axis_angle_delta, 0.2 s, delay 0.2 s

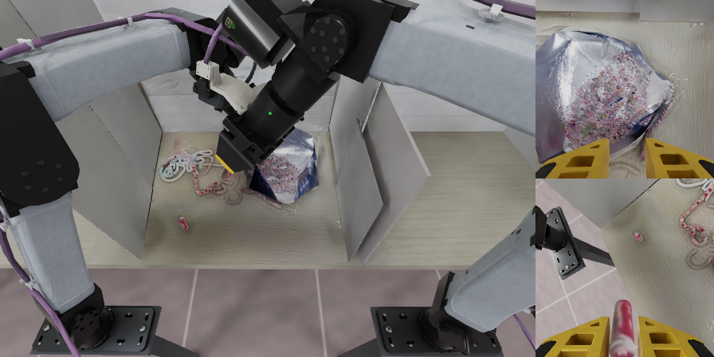R 185 48 261, 1 58 -81, 85 -43 -29, 13. L 337 4 176, 5 -51 -86, -100 -3 -4, 18. Camera -81 -9 549, 62 1 -78, 0 -100 -1

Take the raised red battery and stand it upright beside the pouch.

right position: 1.0 0.4 -6.3; rotation: -0.97 -0.21 0.14 16.5; gripper: 0.8
left position: -0.5 0.6 -1.0; rotation: 0.50 0.86 0.00 3.6; gripper: 1.7
